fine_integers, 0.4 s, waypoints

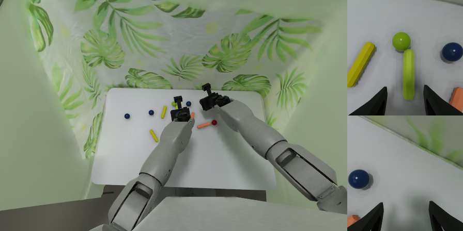R 643 -112 68, 53 29 -80, 47 -88 0, 55. L 565 46 68, 58 12 -81, 20 -98 0, 44. Base. Head 0 66. Camera 159 63 984, 39 1 -92, 0 -100 -1
64281,-11191,6836,-27505,-6935,-9277,5473,56527,4591,6751,-29115,-2972,-9560,4408,0,0,0,3,11541

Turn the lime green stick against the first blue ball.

64469,-11012,6633,-27486,-6915,-9281,5610,56741,3717,5905,-29063,-2915,-9655,4494,-25,20,-4,0,11546
